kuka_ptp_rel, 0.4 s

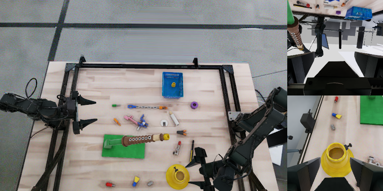R joints 53 87 46 -11 28 -142, -239 -170 110, -14 71 -69, 99 12 -7, 57. L joints -18 0 13 -26 -27 -10, 13 249 196, 17 -96 -20, 98 19 -7, 79. Camera -296 25 1045, 42 0 -91, 1 -100 0

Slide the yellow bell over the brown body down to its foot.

R: PTP_REL {A1 1.05, A2 0.80, A3 0.36, A4 -1.63, A5 1.24, A6 -0.33}
R: GRIP(58.0)
